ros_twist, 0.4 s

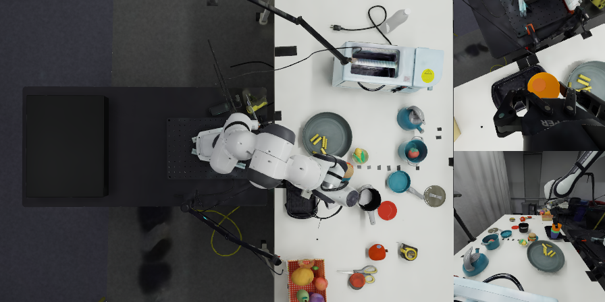R 361 -166 137, -32 16 -93, 41 91 2, 77. Camera -50 -53 1992, 2 1 -100, 100 -1 2

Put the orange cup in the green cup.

twist: {linear: {x: 0.000, y: 0.001, z: -0.022}, angular: {x: 0.00, y: 0.00, z: 0.01}}
gripper: {position: 0.037}
